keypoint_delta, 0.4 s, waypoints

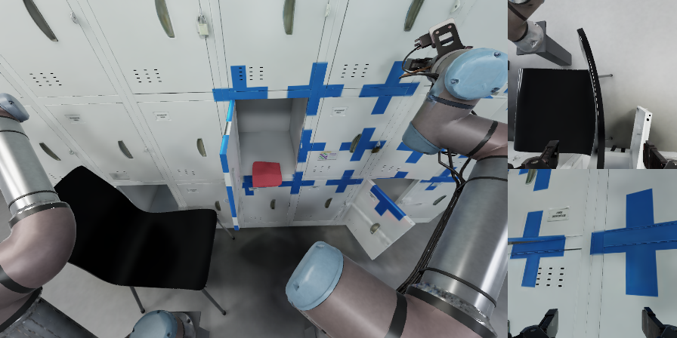R 506 229 606, 45 25 86, -89 8 44, 87. L -754 541 412, 26 96 -10, -96 26 2, 87. Camera 982, -2 73 68, 100 2 0

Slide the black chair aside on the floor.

R589636538459498545434462504 L500500500496501500504499500
